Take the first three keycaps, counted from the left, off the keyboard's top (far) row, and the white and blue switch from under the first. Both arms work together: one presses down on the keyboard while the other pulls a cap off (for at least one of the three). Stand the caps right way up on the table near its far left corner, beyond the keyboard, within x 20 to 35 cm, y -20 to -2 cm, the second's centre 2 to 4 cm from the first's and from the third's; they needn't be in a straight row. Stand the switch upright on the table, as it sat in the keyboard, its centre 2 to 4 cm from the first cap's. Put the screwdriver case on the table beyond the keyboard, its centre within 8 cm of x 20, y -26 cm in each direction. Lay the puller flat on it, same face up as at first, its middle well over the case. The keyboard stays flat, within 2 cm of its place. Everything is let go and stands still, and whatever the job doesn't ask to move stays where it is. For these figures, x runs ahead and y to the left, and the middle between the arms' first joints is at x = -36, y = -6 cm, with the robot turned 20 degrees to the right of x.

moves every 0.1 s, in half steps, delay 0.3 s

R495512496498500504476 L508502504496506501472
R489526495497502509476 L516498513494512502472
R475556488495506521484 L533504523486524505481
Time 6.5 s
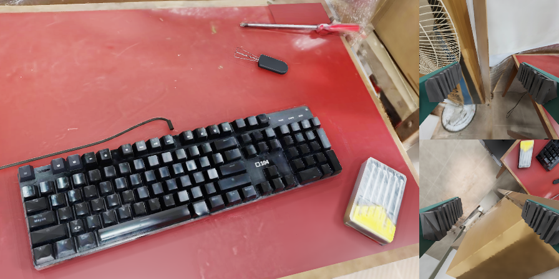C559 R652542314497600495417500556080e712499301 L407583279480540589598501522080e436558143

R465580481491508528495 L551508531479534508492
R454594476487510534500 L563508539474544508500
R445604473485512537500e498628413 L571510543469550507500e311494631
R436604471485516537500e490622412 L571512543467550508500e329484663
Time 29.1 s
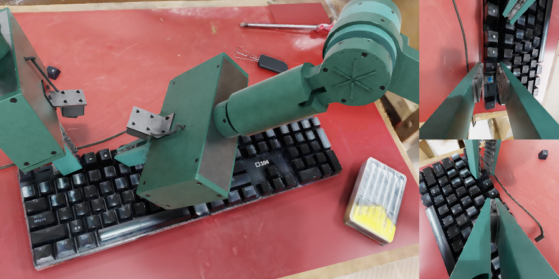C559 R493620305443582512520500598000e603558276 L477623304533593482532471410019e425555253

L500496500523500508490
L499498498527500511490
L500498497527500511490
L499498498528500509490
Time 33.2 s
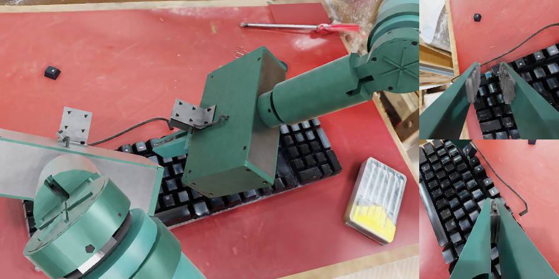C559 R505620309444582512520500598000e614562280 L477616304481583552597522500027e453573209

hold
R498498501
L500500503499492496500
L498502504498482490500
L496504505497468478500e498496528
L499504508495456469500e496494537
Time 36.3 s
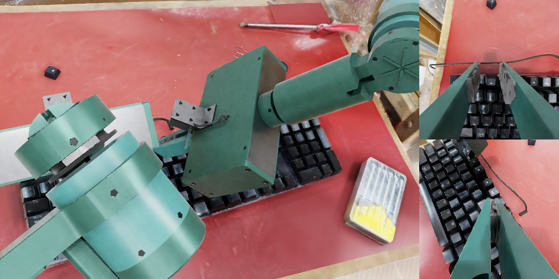C559 R505620309444582512520500598000e614562280 L476620307485589542594500534022e447571222

L499500498500500500487e492498506
L499500498500500500492
L502500499500500500492
L500500500500500500492
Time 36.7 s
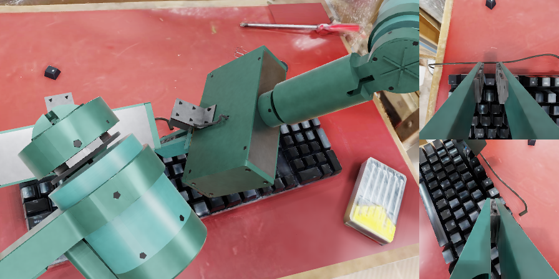C559 R505620309444582512520500598000e614562280 L477620307485589542594500534017e446571223

L500498500506500501490
L502496499509500503490
L500496497516500506490
L500494497522500507490
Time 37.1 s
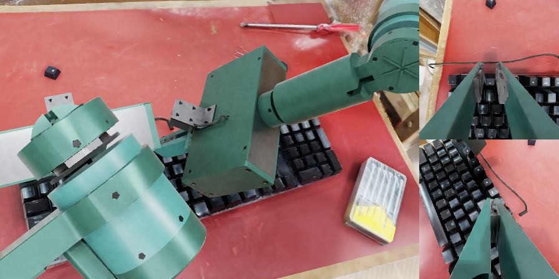C559 R505620309444582512520500598000e614562280 L477620307485589544594500534017e446571222

L500494497522500507490e479506480
L502494499520500508490e477504484
L499496498521500510490
L500494497522502507490
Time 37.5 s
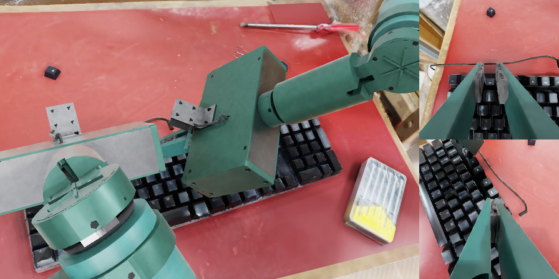C559 R505620309444582512520500598000e614562280 L477620306481583553594500534017e444573217

L502494496520502508490
L502494496520500508490
L505494497522500507490
L504494495522502507490
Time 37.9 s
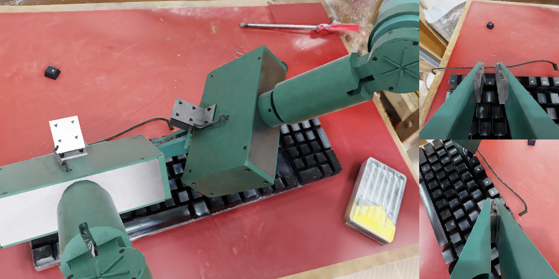C559 R505620309444582512520500598000e614562280 L477618306476571566594500534017e441574213

L502492496520502508490
L502492496520500508490
L504496495516502506490
L504496495513502505490
